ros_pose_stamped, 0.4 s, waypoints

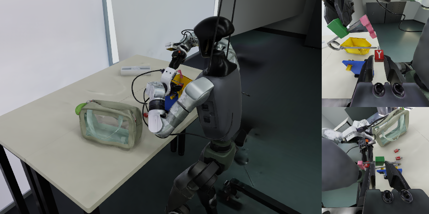R 256 -68 226, -14 88 -45, 91 -7 -42, 20. L 188 -20 176, -9 -95 -31, -99 11 -3, 19. Camera -434 949 760, 51 -69 -52, -80 -60 0
right_pose: {position: {x: 0.2562, y: -0.0683, z: 0.2265}, orientation: {x: -0.693, y: -0.497, z: -0.233, w: 0.468}}
right_gripper: {position: 0.0200}
left_pose: {position: {x: 0.1880, y: -0.0202, z: 0.1755}, orientation: {x: 0.534, y: -0.607, z: 0.402, w: 0.429}}
left_gripper: {position: 0.0193}

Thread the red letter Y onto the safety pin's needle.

right_pose: {position: {x: 0.2566, y: -0.0683, z: 0.2263}, orientation: {x: -0.693, y: -0.497, z: -0.234, w: 0.467}}
right_gripper: {position: 0.0079}
left_pose: {position: {x: 0.1971, y: -0.0215, z: 0.1761}, orientation: {x: 0.533, y: -0.608, z: 0.401, w: 0.431}}
left_gripper: {position: 0.0070}
